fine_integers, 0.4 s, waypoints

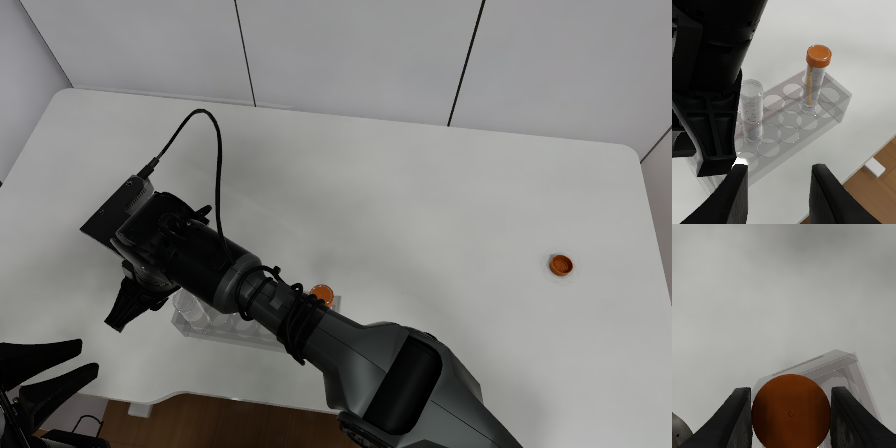R 237 214 159, 14 34 -93, 92 -39 0, 34. L 100 218 273, 64 -57 -51, -66 -76 2, 26. Camera 19 -49 749, 49 6 -87, 13 -99 0
23741,21442,15872,-24125,-16002,-4595,3365,10029,21785,27304,23077,-8473,12973,2550

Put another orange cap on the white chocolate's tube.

23878,21549,15402,-24237,-16051,-4567,2798,10040,21779,27293,23081,-8474,12971,2632
